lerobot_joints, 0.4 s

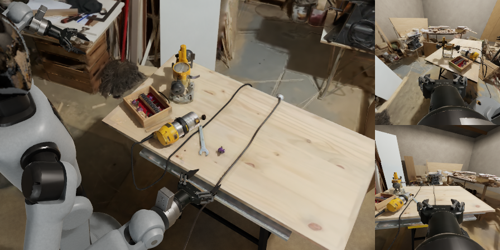R joints -102 53 63 132 40 -31 -19, 442 -310 180, 91 30 -27, 33 -94 4, 91. L joints 134 -41 -110 -99 -43 25 69, 328 541 192, 73 -41 -55, -50 -86 -1, 92. Camera 71 -817 1185, 32 56 -76, 87 -50 0
{"right_j1.pos": -102.2, "right_j2.pos": 53.4, "right_j3.pos": 63.0, "right_j4.pos": 132.4, "right_j5.pos": 39.9, "right_j6.pos": -30.7, "right_j7.pos": -18.9, "right_grip.pos": 89, "left_j1.pos": 134.3, "left_j2.pos": -40.6, "left_j3.pos": -109.8, "left_j4.pos": -98.8, "left_j5.pos": -42.9, "left_j6.pos": 24.5, "left_j7.pos": 69.2, "left_grip.pos": 90}

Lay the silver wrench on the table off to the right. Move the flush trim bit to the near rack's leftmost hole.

{"right_j1.pos": -71.9, "right_j2.pos": 23.8, "right_j3.pos": 31.5, "right_j4.pos": 121.8, "right_j5.pos": 50.3, "right_j6.pos": -40.1, "right_j7.pos": -19.5, "right_grip.pos": 37, "left_j1.pos": 133.7, "left_j2.pos": -35.6, "left_j3.pos": -101.5, "left_j4.pos": -108.7, "left_j5.pos": -36.6, "left_j6.pos": 10.8, "left_j7.pos": 62.6, "left_grip.pos": 37}
